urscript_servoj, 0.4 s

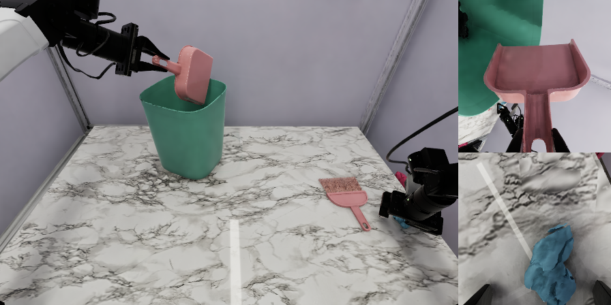R joints -8 89 42 -24 7 18, 296 -469 15, 30 -16 -94, -47 -88 0, 85. L joints -17 117 134 -53 36 -86, 473 152 367, 47 -75 -47, 50 -22 84, 21. Camera -90 -1 568, 77 -1 -64, 0 -100 1
servoj([-0.1426, 1.5531, 0.7248, -0.4187, 0.1187, 0.3105]) # right
rq_move(26) # right
servoj([-0.2956, 2.0355, 2.3376, -0.9221, 0.6358, -1.5036]) # left
rq_move(197) # left

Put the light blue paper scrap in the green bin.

servoj([-0.1454, 1.5615, 0.7156, -0.3859, 0.1341, 0.3110]) # right
rq_move(24) # right
servoj([-0.2930, 2.0388, 2.3387, -0.9302, 0.6477, -1.4967]) # left
rq_move(255) # left
